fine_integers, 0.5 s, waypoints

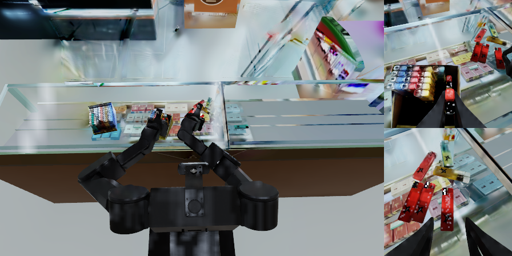R 545 -48 59, 63 -32 -71, -47 -88 -2, 41. L 500 139 116, 77 -28 -57, -35 -94 0, 9. Camera -146 20 1181, 49 -2 -87, -3 -100 1
54539,-4819,5879,26726,-6826,11087,4090,50048,13933,11555,26077,-4633,13588,936

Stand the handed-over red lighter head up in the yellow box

54948,-4808,4299,26623,-6826,10959,4182,50036,13932,11536,26079,-4632,13583,0
